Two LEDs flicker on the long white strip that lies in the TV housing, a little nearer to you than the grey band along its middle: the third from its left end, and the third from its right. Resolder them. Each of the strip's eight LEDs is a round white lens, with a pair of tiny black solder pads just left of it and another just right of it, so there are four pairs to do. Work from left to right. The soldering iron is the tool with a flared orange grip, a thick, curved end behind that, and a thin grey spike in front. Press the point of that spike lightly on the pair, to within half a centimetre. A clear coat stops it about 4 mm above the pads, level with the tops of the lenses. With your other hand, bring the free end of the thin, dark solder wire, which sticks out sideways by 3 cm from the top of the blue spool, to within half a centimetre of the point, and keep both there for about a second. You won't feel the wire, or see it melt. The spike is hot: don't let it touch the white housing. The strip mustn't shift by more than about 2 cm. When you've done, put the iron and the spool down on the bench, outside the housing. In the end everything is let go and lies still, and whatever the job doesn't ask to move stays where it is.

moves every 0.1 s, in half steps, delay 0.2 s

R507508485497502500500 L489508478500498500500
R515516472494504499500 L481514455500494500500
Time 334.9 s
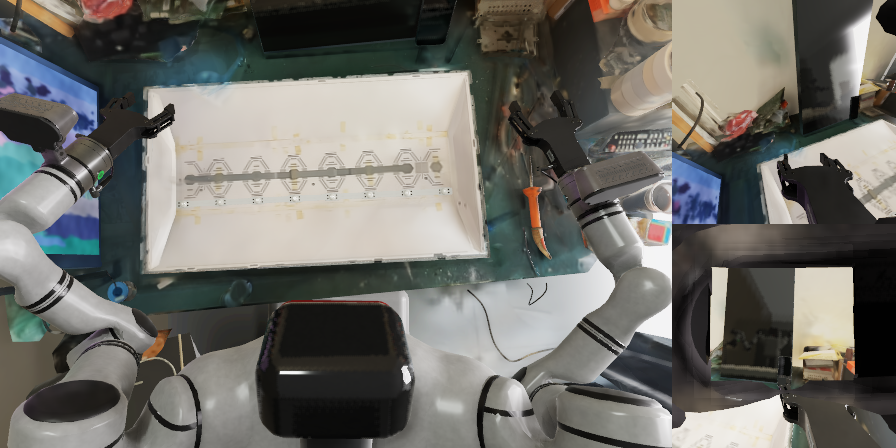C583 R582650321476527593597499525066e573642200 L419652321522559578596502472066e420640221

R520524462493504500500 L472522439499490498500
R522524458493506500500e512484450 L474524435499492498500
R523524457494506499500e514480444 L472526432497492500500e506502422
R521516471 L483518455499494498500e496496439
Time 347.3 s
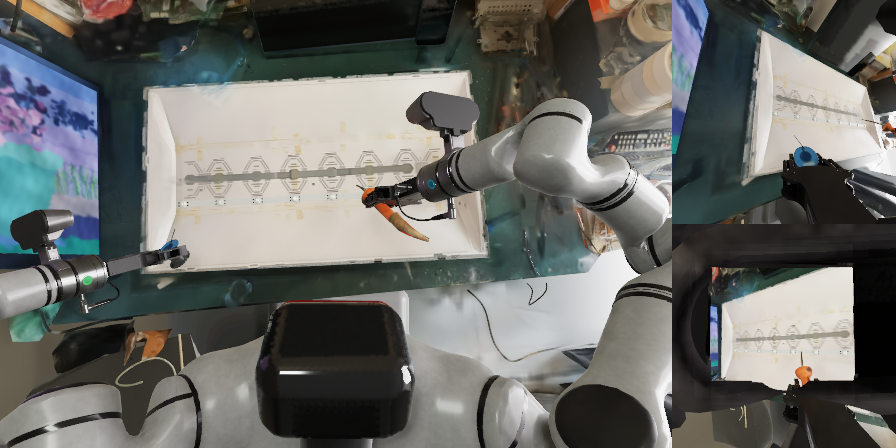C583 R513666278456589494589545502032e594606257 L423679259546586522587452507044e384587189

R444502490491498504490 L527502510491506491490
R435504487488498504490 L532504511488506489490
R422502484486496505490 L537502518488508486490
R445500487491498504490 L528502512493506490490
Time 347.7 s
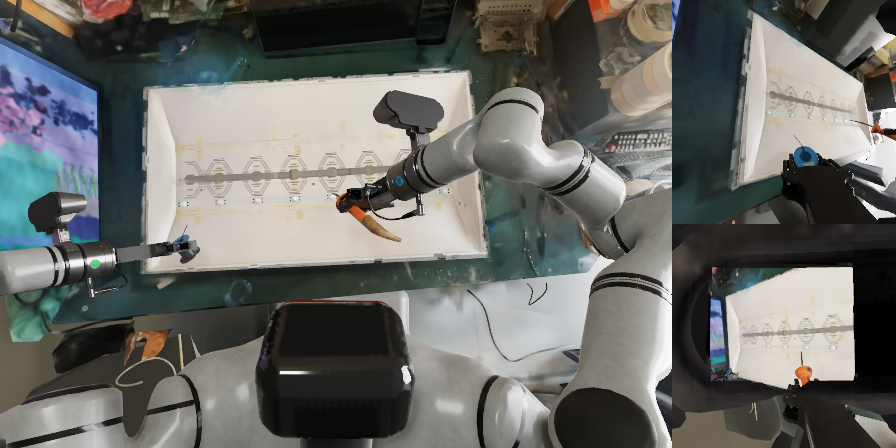C583 R501667276453587487588547500032e585608262 L428679261551585515585447507044e382591198

R445500487491498504490e452514512 L530502511493506490490
R435504487488498504490 L534504510488506489490
R421506485487496506490 L538504515486506488490
R445504487491496504490 L528502512493506490490
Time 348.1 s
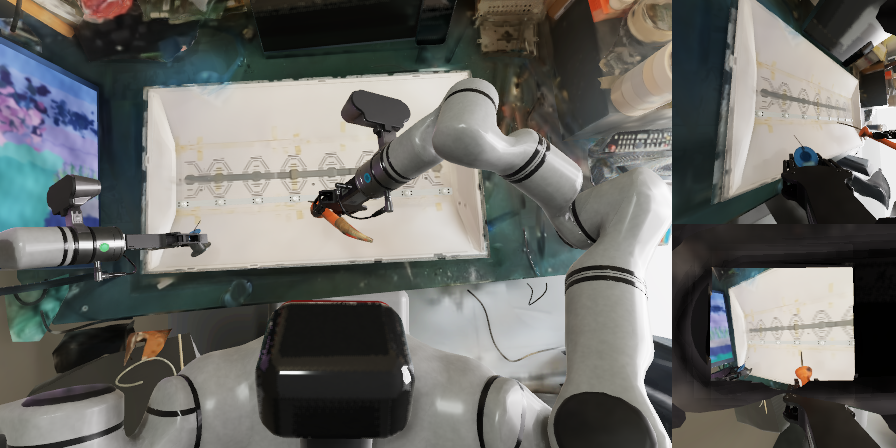C583 R490667274451585480587549497032e575610266 L433680264557582507581442509044e381595207

R448508492494498502490 L531508510493506490490
R443514499 L536514509490506490490
R440514498497498502490 L537512511491506491490
R452512497 L531508510493504493490
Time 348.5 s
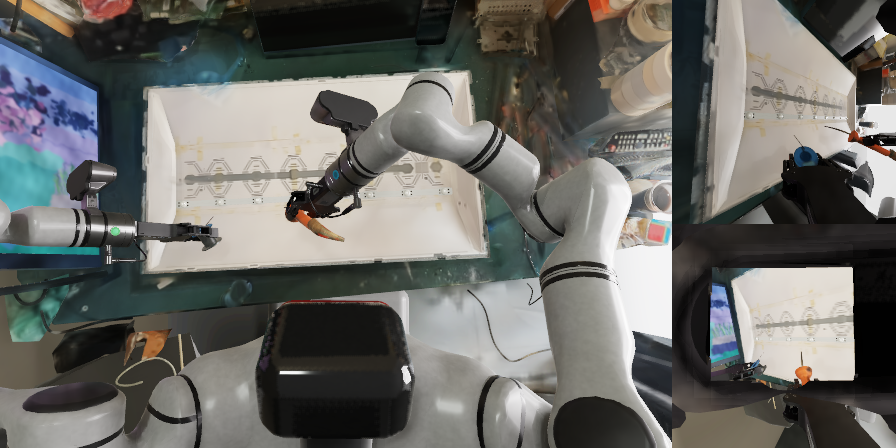C583 R478669273450583475586551496032e565611268 L438682267562578500578438510044e382600215

R466508497 L522506504495504493490
R472508498 L518508502497504495490
R477510502 L517510500495502496490
R478508501 L516508501
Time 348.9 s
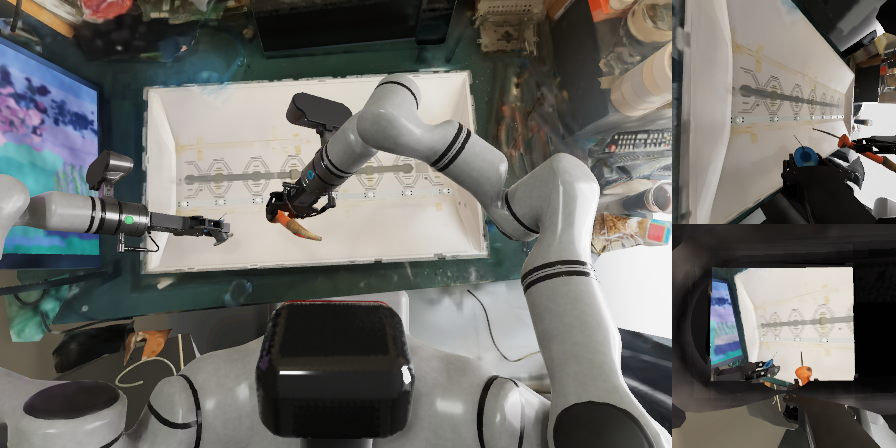C583 R471671273449582474586551496032e558611268 L442684269565576496576436510044e384604221

R483506500 L512508499
R484506501 L512508499498502497490
R486506500 L510508500
R486504500 L512506499
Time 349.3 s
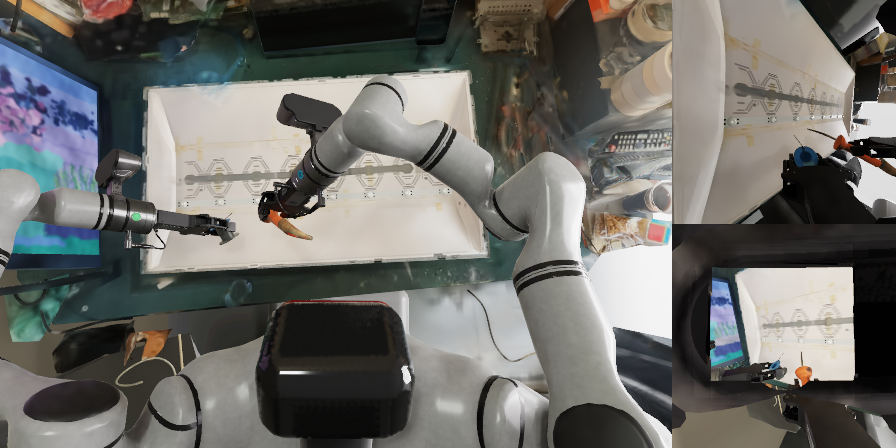C583 R468673273449582474586551496032e555610268 L444686270566575495575435511044e385605223

R486504500 L510506498
R490504500 L508504497
R494502499 L503502498
hold
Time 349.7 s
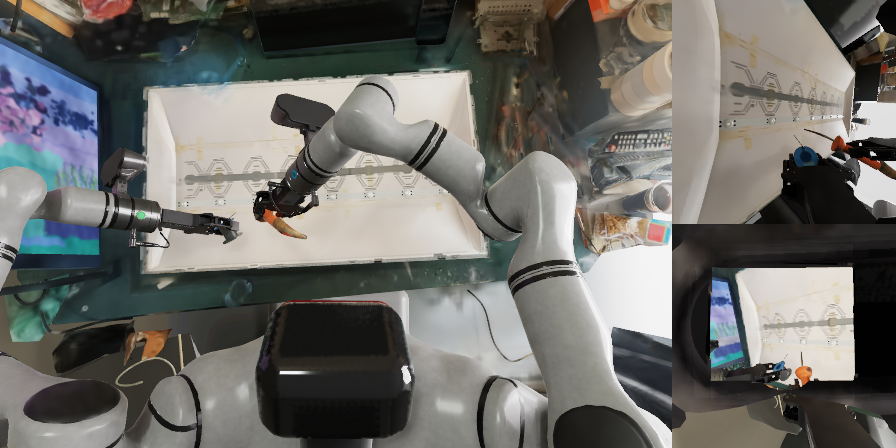C583 R465673274449582474586551496032e552610268 L445687270566574494575434511044e386607225

L503500498
L503500498
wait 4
R495508513 L514508512
R489514522 L525514522
R488510518 L523512523
R488508511 L518510519
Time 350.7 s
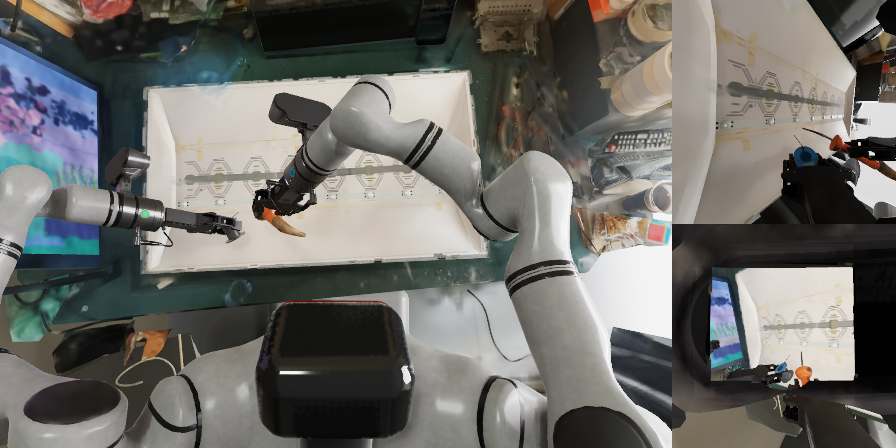C583 R465676276450583474586551496032e550610268 L448688271567574494575434511044e387608226

R492510510 L517508517
R491508509 L516506516
R493502505 L509504509
R496504501 L505506507
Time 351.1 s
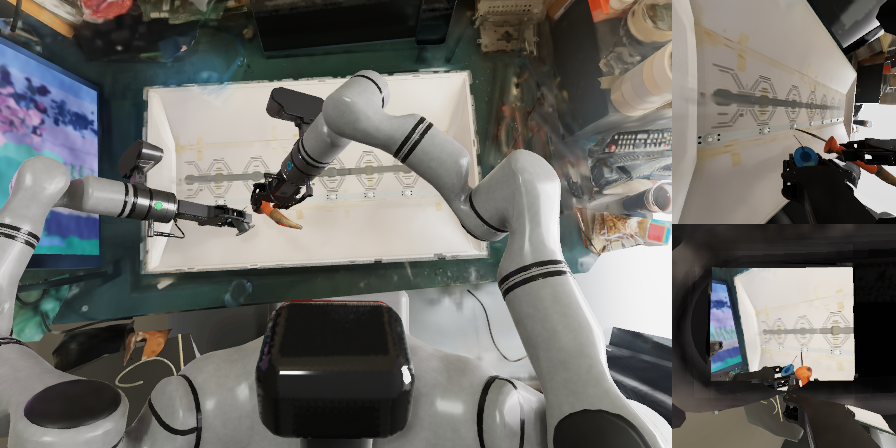C583 R463678279450583474586551496032e547609268 L451690275567574494574434511044e389610230

R497506500 L502508506
R499508498e503492505 L501510509
R499508498e505492504 L503512508
R501504504 L503508505
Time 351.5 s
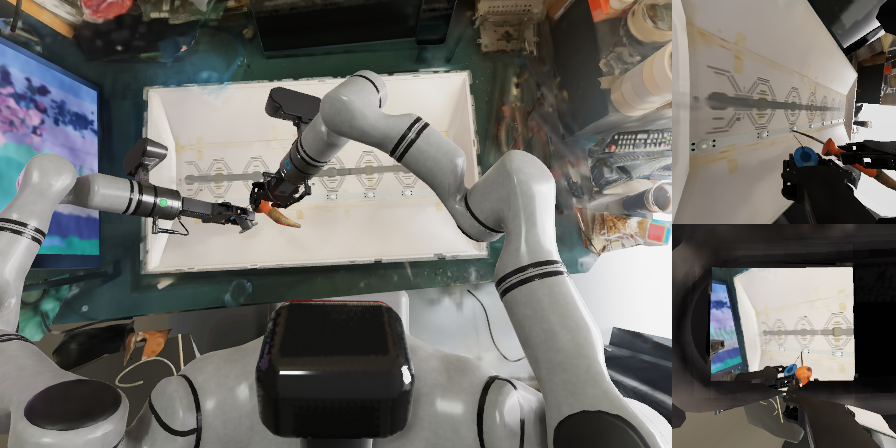C583 R463679278450582473586551496033e546609268 L452691276567574494574434511044e390611231

R501504504 L502506506
R501502504 L500506507
R501502504 L501504502
R501502504
